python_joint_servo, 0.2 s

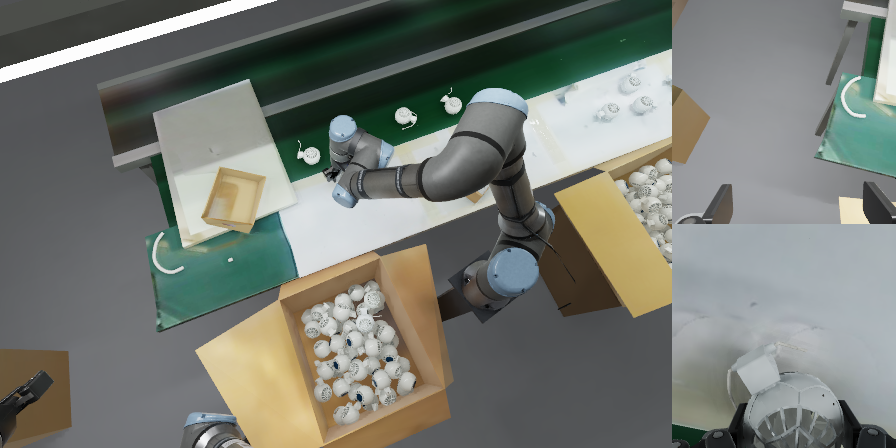R joints -64 -125 -108 -37 90 -155, 577 -343 58, 0 0 -100, 0 100 0, 63. L joints -44 -53 -110 -86 70 41, 372 537 544, 49 0 -87, 2 -100 1, 87. Camera 81 22 1379, 26 -18 -95, -57 -82 0
right.servo_j([-1.123, -2.174, -1.889, -0.647, 1.569, -2.699])
right.gripper.move(0.063)
left.servo_j([-0.761, -0.919, -1.928, -1.495, 1.216, 0.708])
left.gripper.move(0.087)

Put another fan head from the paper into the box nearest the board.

right.servo_j([-1.110, -2.172, -1.892, -0.645, 1.569, -2.700])
right.gripper.move(0.022)
